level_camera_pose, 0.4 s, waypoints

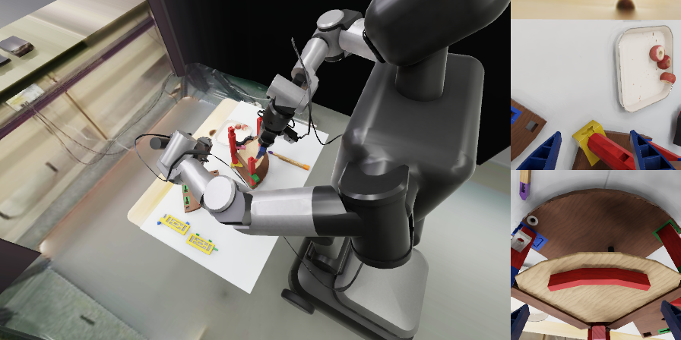R 12 747 558, -28 96 6, -17 1 -99, 102. L -191 769 544, 12 79 60, 42 -59 69, 53. Camera 910, 0 86 51, 100 0 0
R503687389472596506483501401102 L452692386512579560542441569053

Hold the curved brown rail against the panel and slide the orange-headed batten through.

R503687389472596505483500401102 L452692386512579560542441569054
